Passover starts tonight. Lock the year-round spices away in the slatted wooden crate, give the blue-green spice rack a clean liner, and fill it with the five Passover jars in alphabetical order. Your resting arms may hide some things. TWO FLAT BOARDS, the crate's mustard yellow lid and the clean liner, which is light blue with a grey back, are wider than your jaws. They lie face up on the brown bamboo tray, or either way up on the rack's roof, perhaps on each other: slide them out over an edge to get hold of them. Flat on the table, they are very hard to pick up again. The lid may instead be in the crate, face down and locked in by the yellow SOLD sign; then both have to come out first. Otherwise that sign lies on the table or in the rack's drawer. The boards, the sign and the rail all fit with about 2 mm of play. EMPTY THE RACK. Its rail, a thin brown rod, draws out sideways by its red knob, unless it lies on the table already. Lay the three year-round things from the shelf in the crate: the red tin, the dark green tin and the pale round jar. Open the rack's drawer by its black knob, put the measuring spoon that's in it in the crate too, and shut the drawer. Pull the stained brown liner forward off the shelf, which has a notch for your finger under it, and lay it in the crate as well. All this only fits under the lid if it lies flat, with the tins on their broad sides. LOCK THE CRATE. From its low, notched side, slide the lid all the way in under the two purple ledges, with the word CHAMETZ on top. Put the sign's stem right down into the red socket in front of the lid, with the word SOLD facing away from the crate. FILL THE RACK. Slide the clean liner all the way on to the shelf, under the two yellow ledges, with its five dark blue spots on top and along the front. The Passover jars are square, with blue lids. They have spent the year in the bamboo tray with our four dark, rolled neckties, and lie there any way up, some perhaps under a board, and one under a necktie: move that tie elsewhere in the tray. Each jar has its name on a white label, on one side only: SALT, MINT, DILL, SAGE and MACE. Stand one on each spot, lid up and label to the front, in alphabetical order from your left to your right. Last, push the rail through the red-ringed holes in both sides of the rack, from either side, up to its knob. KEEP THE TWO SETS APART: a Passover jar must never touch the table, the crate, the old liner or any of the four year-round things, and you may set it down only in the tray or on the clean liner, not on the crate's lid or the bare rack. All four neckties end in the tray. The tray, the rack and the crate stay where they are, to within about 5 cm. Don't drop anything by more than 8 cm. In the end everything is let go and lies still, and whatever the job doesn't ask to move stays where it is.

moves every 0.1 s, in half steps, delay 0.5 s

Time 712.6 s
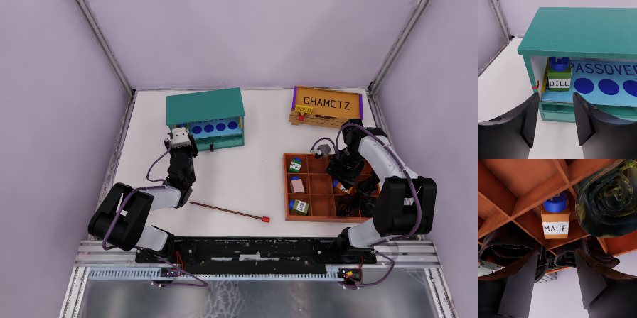C560 R594718349499600500554501584051 L444696386477500597597499523045

L501496498
L501502498
hold
hold
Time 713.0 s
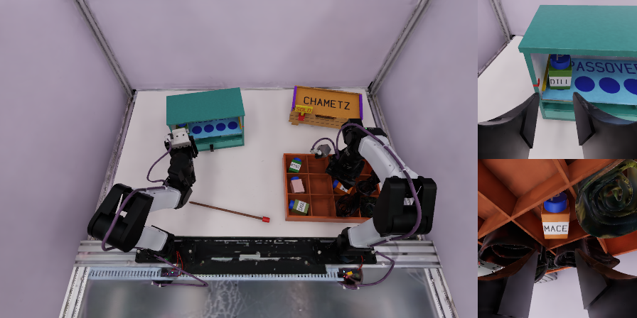C560 R594718349499600500554501584051 L444696386477500597597499523045

hold
hold
hold
R504508497
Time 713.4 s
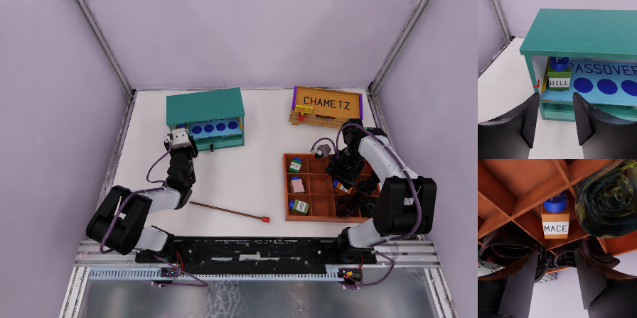C560 R594718349499600500554501584051 L444696385477499597597498523045

R509518496500502500500
R508528493
R509532496
R508534502
R508534506
R505536507
R506538505
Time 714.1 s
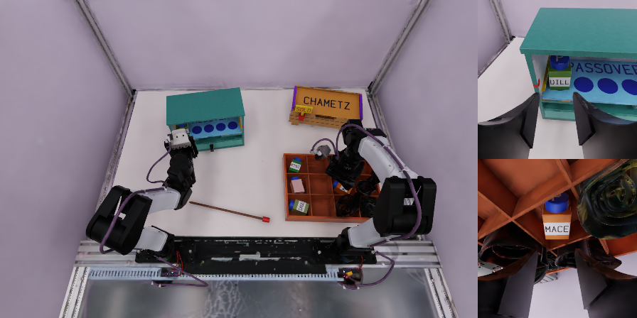C560 R594720348499600498554502584051 L444696385477499597597499523045

R506534505
R507532504
R507532504
R505532503
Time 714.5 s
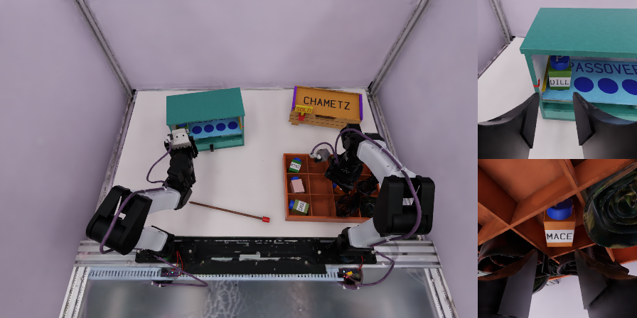C560 R594724347499600500555501584051 L444696385477499597597499523045

R505534498
R505532498
R505526498
R506520497
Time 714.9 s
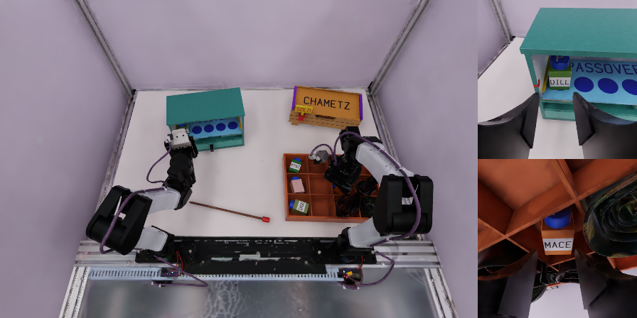C560 R594726348499600502555499584051 L444696385477499597597499523045

R506516497
R506516497
R507516495
R505516494
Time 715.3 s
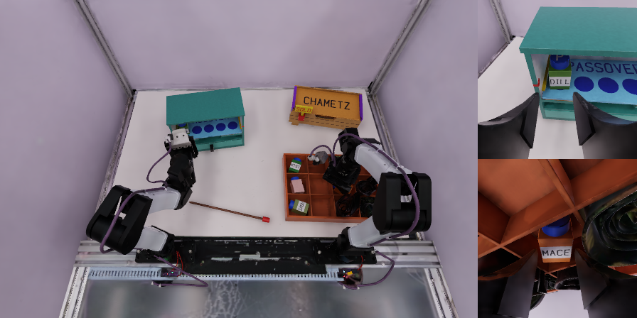C560 R594729349499600502555499584051 L444696385477500597597499523045

R505514494
R503508495
R502502496
hold
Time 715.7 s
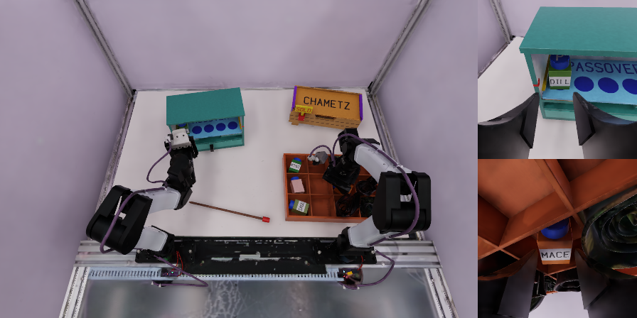C560 R594730349499600502555499584051 L444696385477500597597499523045

hold
hold
hold
hold
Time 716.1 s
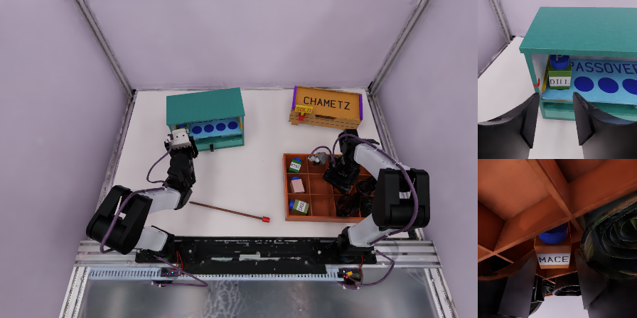C560 R595731349499600501555500584051 L444696385477499597597499523045

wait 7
R499500497498502499460
R499500497498502499460
R500500500500502500460
R499500502500500500463
R499500502500500500463
R499500502500500500463
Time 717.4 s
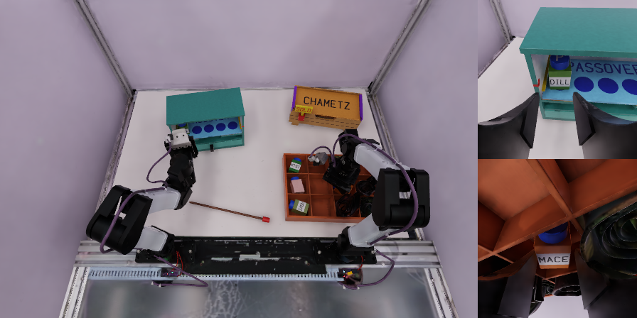C560 R595731349499600500555500584041 L444696385477499597597499523045

hold
hold
hold
hold
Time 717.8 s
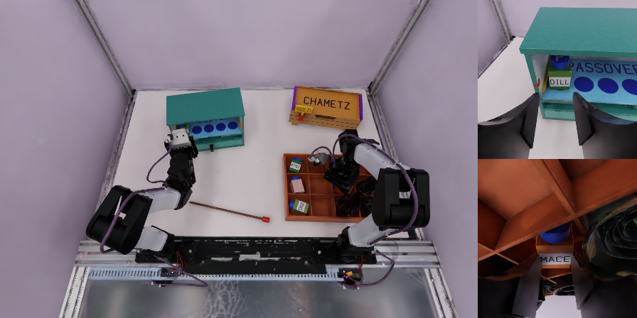C560 R595731348499600500555501584038 L444696385477499597597499523045

R499490502 L497494494500504500500
R499482502 L492490485498506499500
R499466502 L488482471497510501500
R500450504 L485478459497514501500
R500424509 L471474451492522503500
R500406509507500499490 L462478451487532504500
R495390509511500501490 L459484449483538507500
R492382507513502500490 L469496450478544507500
R489392503511502501490 L492520460472546506500
R459420506517506506490 L504526466470546505500
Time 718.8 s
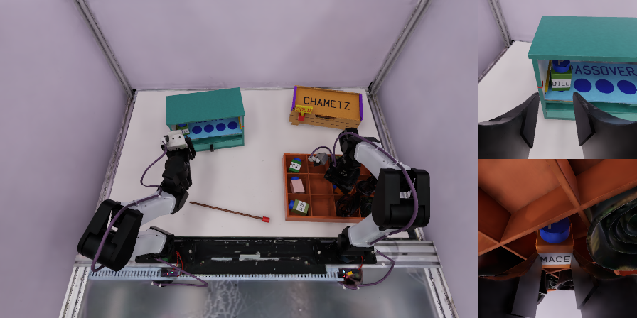C560 R595728347499600496555504584038 L442690380481496598598497519045

R432446510523508512490 L509512469476546503500
R407462515529512517490 L506486467484544501500
R426468518527512516490 L509480473491536500500
R426476525531516518490 L512474472493536501500
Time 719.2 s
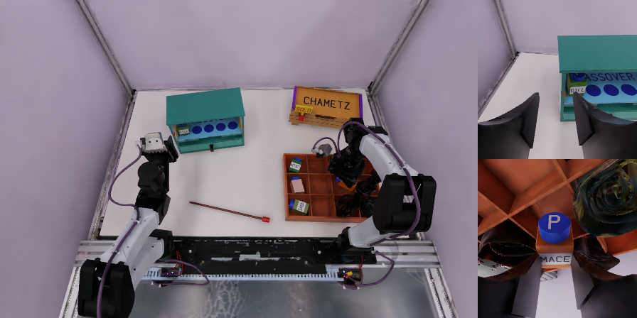C560 R595714349499600499555502583038 L431681373491495599600499509045

R422480534536518518490 L511476470493538501500
R405482541541518521490 L498468465493538501500
R419480539537514519490 L500468470497530501500
R419478544540516523490 L508468468497534501500
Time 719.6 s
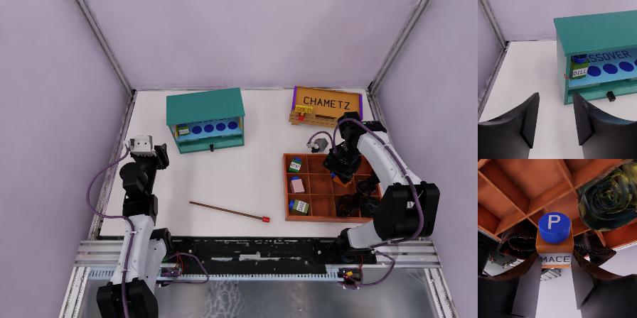C560 R585709349495600504556500583038 L427682369504504600600500496045

R415476546542520524490 L509470466495538502500
R403476549545520526490 L493464461493538501500
R418472545541516521490 L496468469496532500500
R420470551543518522490 L516486477496528498500
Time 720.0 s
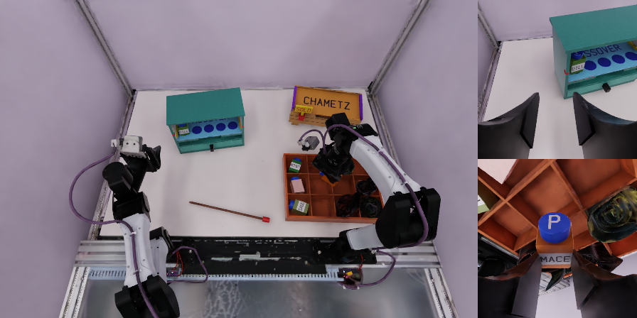C560 R574709350490599512560496580038 L423679365513507599599499487045

R418468554544520523490 L530498482497524496500
R405466557548522525490 L525498486498516499500
R421464553544516523490 L519496490498510499500
R419460557548520525490 L514494491498506499500
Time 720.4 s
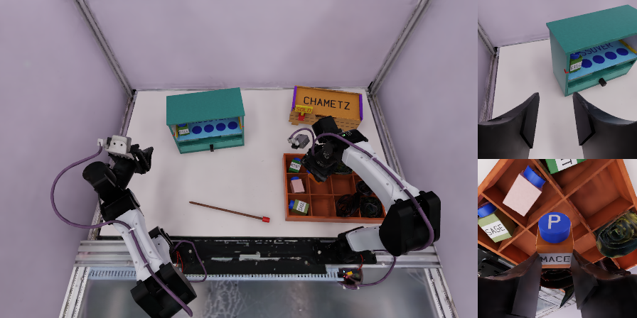C560 R562709352484596522564493576038 L419674362523508597597501476045

R417458561549522528490 L511492492
R403456562551524528490 L505490496
R415454555545518526490 L501492498
R414454561546520528490
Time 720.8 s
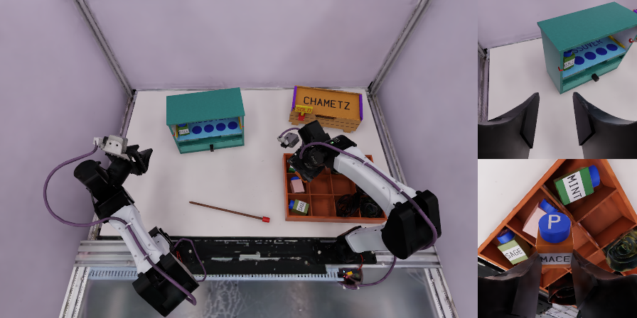C560 R551710354480593532569490572038 L422675361531509594595499469045

R411458562546522528490
R400462563548524529490
R415460555543520527490
R412456556543520529490
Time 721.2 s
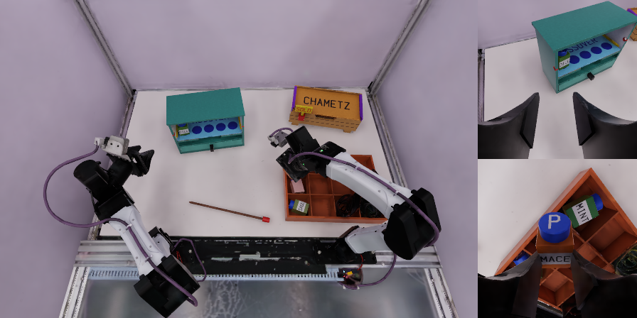C560 R541709357476586544573486567038 L423674360534509594594499466045

R411450560546524533490
R398448562550524535490
R413448552544520532490
R411440555545520535490
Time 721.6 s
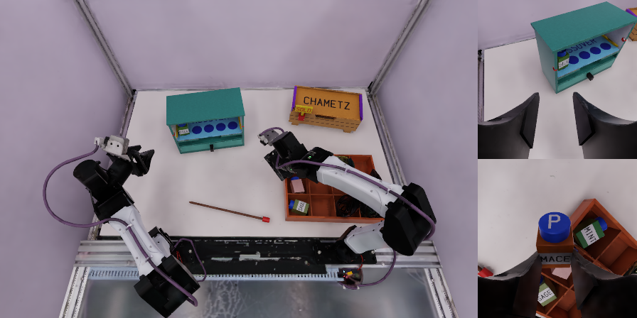C560 R530709360475580555577483561038 L423674360534509594594499466045

R408430560548524538490
R393426564551526540490
R408426556546522537490
R400412554549520541490
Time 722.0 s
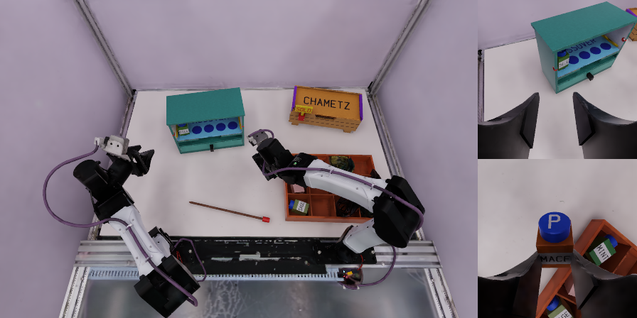C560 R519711362474572564581480555038 L423674360534509594594499466045

R400402559550522546490
R386400563554526548490
R407406553545522544490
R405406545545522544490
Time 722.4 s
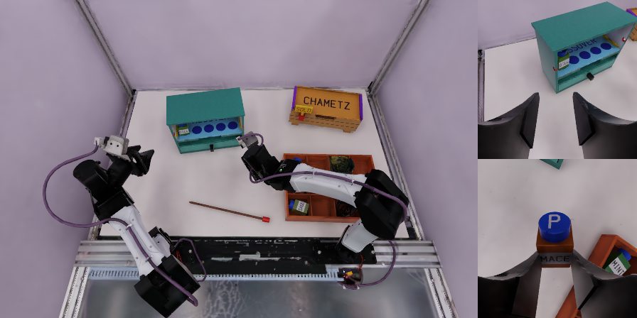C560 R509713365475564573584478549038 L423674360534509594594499466045

R406402546546522546490
R392398552551524549490
R414406544542522544490
R414406536542522544490
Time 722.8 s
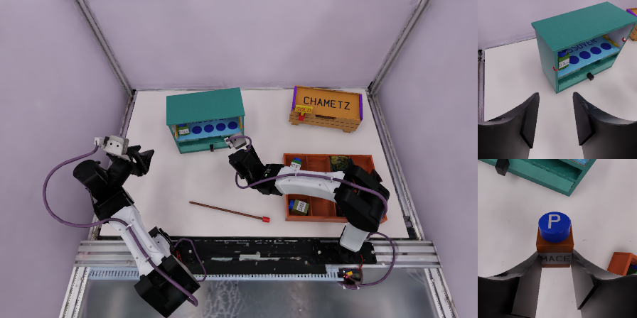C560 R498712369474552581588478542038 L423674360534509594594499466045

R414400536544522545490
R399394542549524548490
R423404532541520542490
R429408529540520541490
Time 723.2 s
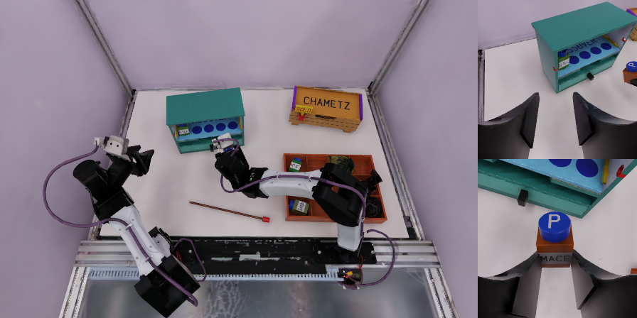C560 R486712373475539588592480535038 L423674360533509594594499466045

R436404528538520540490
R430398531539520543490
R437408526536518539490
R456416515530516534490
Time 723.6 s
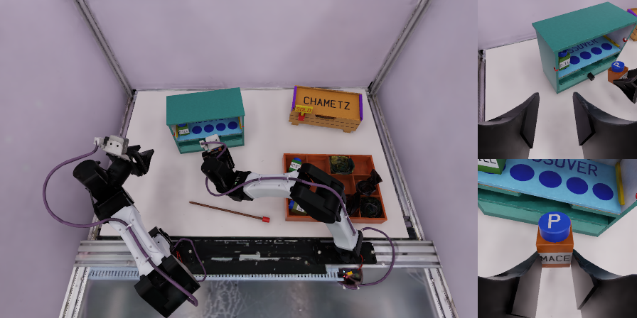C560 R473710377477525594595484528038 L423674360533509594594499467045

R471422517525512531490
R484424519520510531490
R491428522517510529490
R490432520515508528490
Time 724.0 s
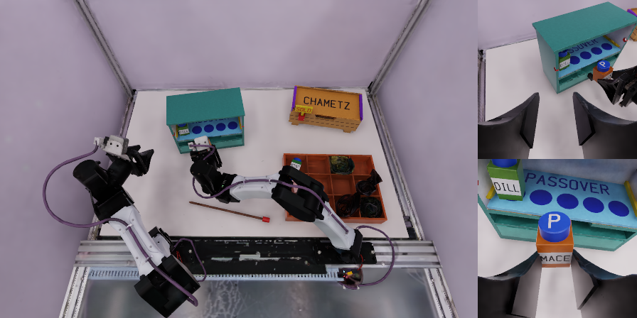C560 R464709381480513597597488522038 L423674360533509594594499467045

R493436523514508525490
R496440525514508525490
R497440528514508525490
R498438526514508525490
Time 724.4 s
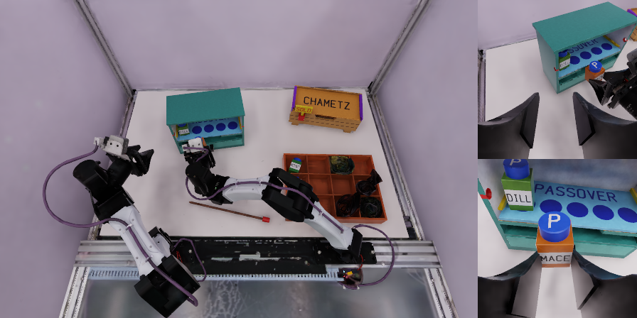C560 R460709383481508598598489519038 L423674360533509594594499467045

R498434521514508525490
R498430517514506525490
R497428514514506525490
R498428512514506525490
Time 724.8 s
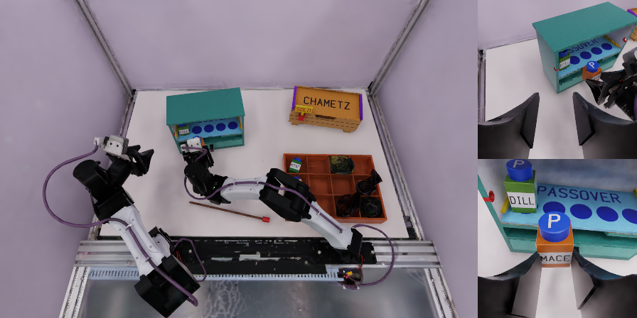C560 R459710384482507598598490519038 L423674360533509594594499467045

R498428512512506524490
R501434512512506524490
R502446510510504521490
R503460506508504515490
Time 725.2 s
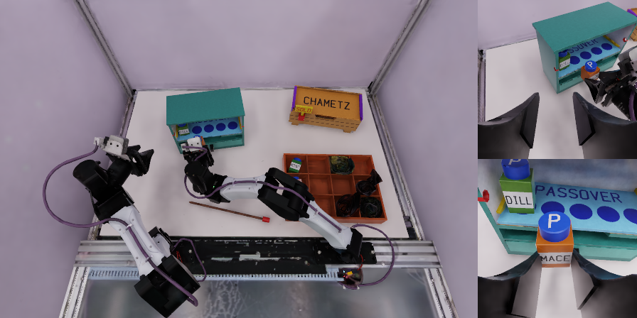C560 R459710385482507598598490518038 L423674360533509594594499467045

R501470503503502511490
R498476499503500508490
R497482496
R497486496
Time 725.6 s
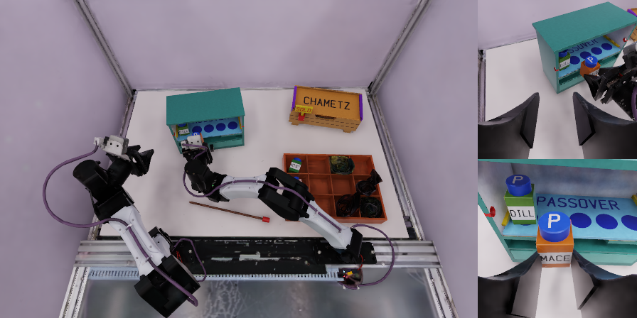C560 R458705386484502599599495516038 L423674360533509594594499467045

R497488496
R499490497
R497490496
R499490497
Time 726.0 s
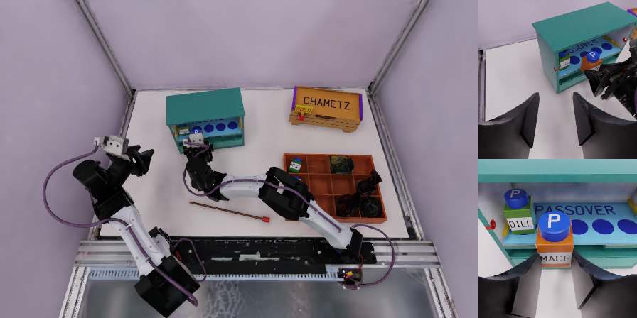C560 R459703387486500599599498514038 L423674360533509594594499467045

R499490497
R499494497
hold
R498508499
R498512499
R499514497
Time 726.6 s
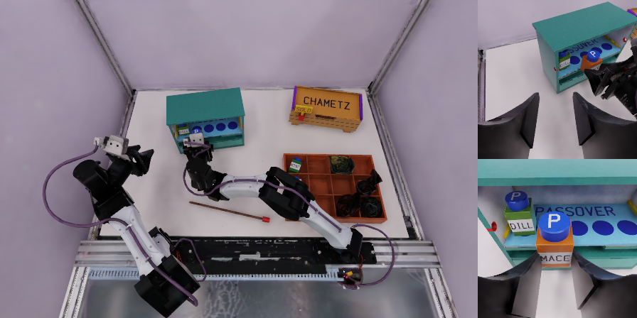C560 R459702387486499599599499514038 L423674360533509594594499467045

R499514497
R499512497
R499512497
R498516508
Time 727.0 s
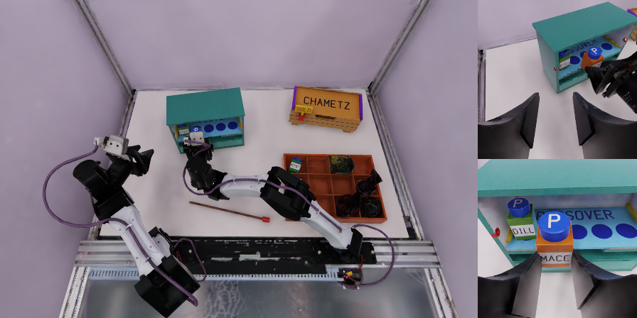C560 R458700387485499599599501515038 L423674360533509594594499467045

R498520517
R495522527496500495490
R494524537
R494524551
R492530559
R489544560497500494490
R488548557497498494490
R490544542497498492490
R488544537497498492490
R486542531497498494490
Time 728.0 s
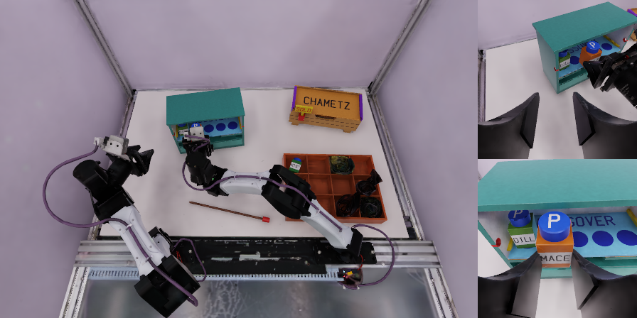C560 R458698392486499599599502514038 L423674360533509594594499467045

R485540528497498494490
R488542528497500494490
R488542528497500494490
R489542526498500495490
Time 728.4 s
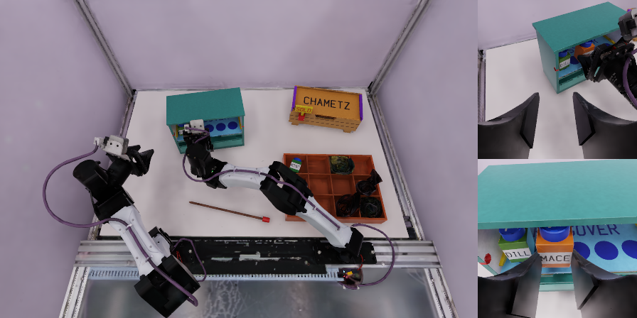C560 R458699398486499599599502514038 L423674360533509594594499467045

R490550520497500494490
R494554515497500494490
R495552513497500494490
R496548512
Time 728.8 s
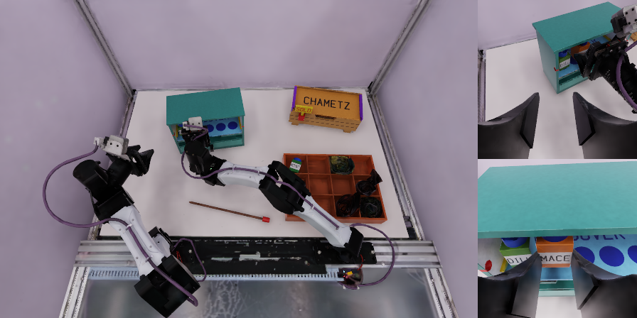C560 R456699401485499599599502515038 L423674360533509594594499467045

R498542512
R498540512
R498540512
R498540512
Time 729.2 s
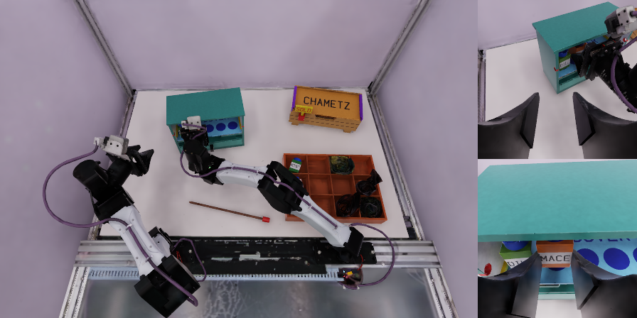C560 R455701402485500599599501515038 L423674360533509594594499467045

R499536511
R501524507
R500504504
hold
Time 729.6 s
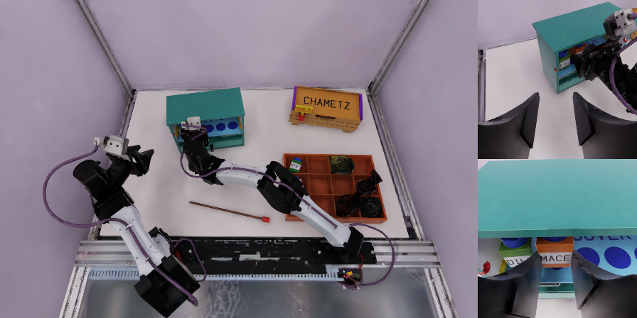C560 R454701402485500599599501515038 L423674360533509594594499467045

hold
hold
hold
hold
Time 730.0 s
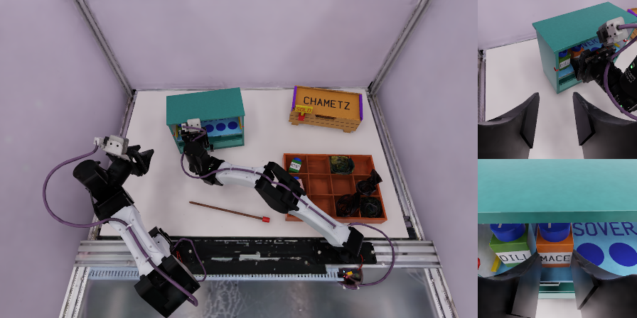C560 R454706403485501599599500515038 L423674360533509594594499467045

R501502498501500498514
R501502498500500500508
R501502498500500500508
hold
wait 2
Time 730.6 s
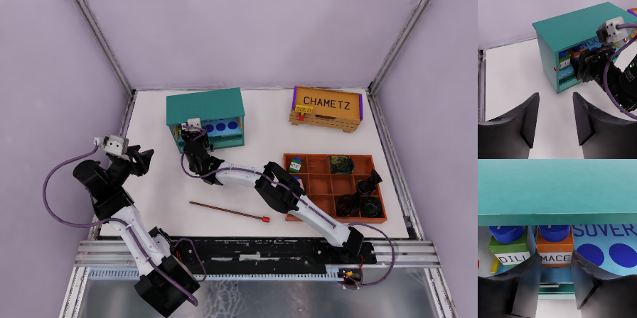C560 R454706403485501599599500515038 L423674360533509594594499467045

hold
R501498494
R502494488
R504492479
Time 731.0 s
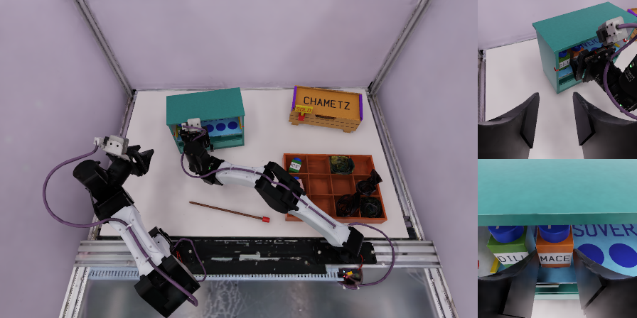C560 R454706403485501599599500515046 L423674360533509594594499467045

R504490471
R502478461
R505468455
R511464431
R516460412497502501500
R516458413
R538464432487506504500
R565470457474512507500
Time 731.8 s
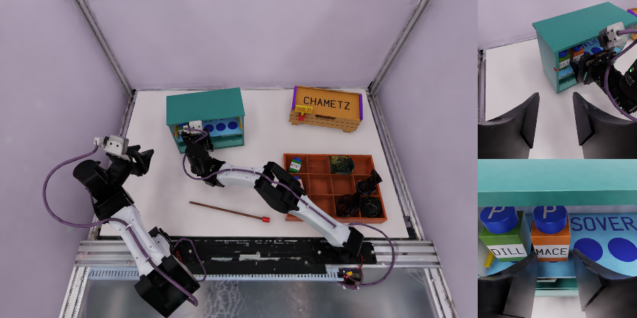C560 R456708402484501599599499516046 L423674360533509594594499467045

R576472474471514508500
R595472486466518509507
R603482488461518509507
R592500487463516506505
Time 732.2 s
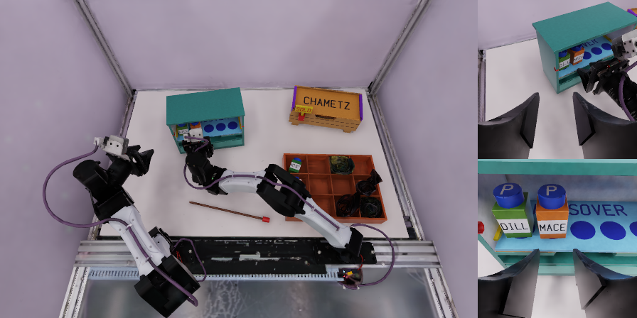C560 R456708390483504598598498518046 L423674360533509594594499467045

R593510481458514503500
R595516477456512502500
R586518473460508499500
R593514472457510500500
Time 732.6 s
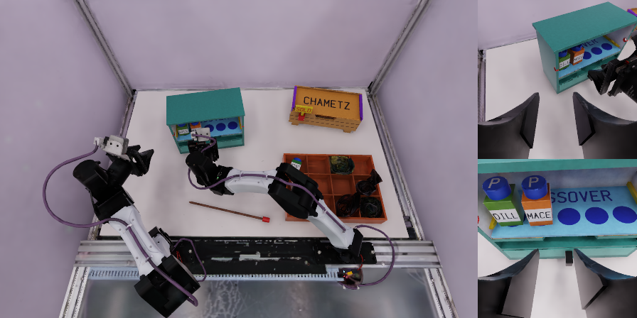C560 R467705387487518598599504512052 L423674360533509594594499467045

R598508472455510504500
R585508470461508502500
R595508468458510503500
R596508466456510502500
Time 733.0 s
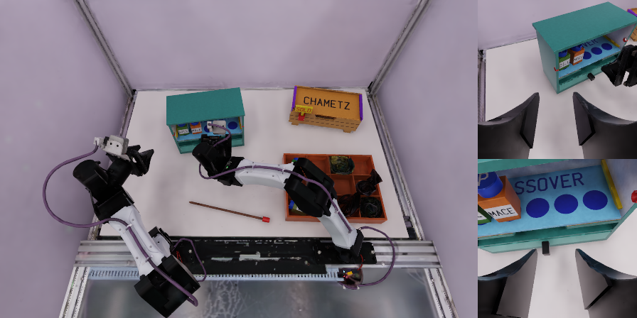C560 R479708387493536593600508505052 L423674360533509594594499467045

R585510465460508499500
R594508466457510500500
R598508463456510502500
R586506461461508502500
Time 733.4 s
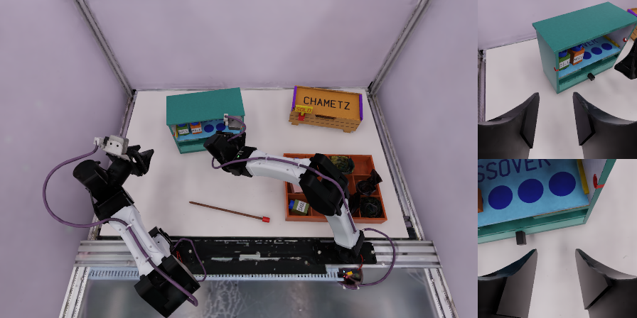C560 R490710386496552585599511498052 L423674360533509594594499467045

R593506460459508501500
R593506460456508502500
R582506459460506499500
R591506459457508500500
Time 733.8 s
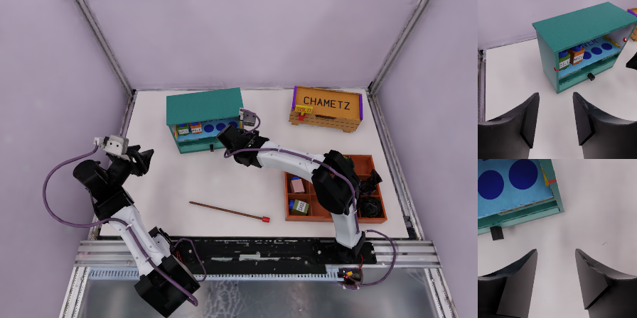C560 R501712384499567574599512491052 L423674360533509594594499467045

R594506454454506501500
R579500455461504502500
R587498455458506503500
R589498454456504502500
